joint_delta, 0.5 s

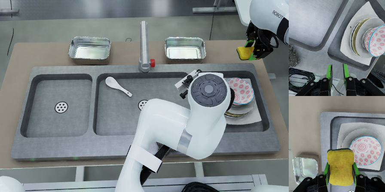R joints -11 -8 10 -117 2 109 85, 515 -406 233, 0 -1 -100, -100 -8 0, 44. L joints 49 -66 -84 -100 -72 112 -64, 297 -235 179, 25 -29 -92, 54 -75 39, 22. Camera -4 4 878, 48 -3 -88, -4 -100 2

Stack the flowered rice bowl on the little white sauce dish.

R500500500500500500500461 L489500503487501500502501
